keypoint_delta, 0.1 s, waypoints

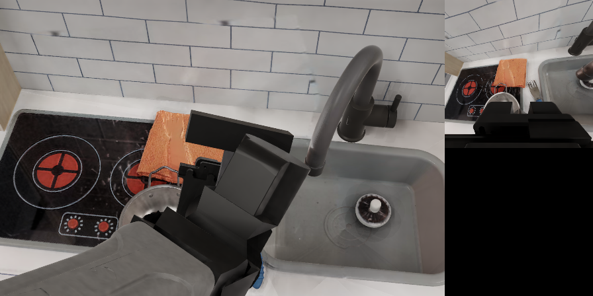R -24 554 260, -8 70 71, 97 22 -10, 5. Camera 586, 0 83 56, 100 0 0

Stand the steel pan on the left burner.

R490452504506502499496500500
